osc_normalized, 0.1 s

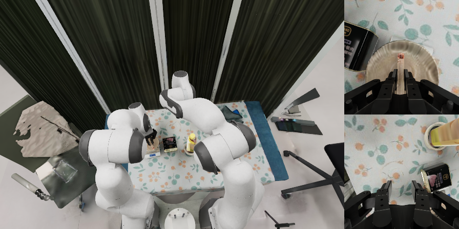R 538 25 193, -11 2 -99, -99 10 11, 35. L 390 208 64, -25 -18 -95, -52 85 -2, 12. Camera -116 24 1233, 53 3 -85, 3 -100 -2

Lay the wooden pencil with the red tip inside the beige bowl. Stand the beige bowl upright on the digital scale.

[0.007, 0.005, -0.008, -0.004, 0.001, -0.001, 0.16, 0.000, -0.001, -0.006, 0.000, 0.004, 0.001, 1.00]
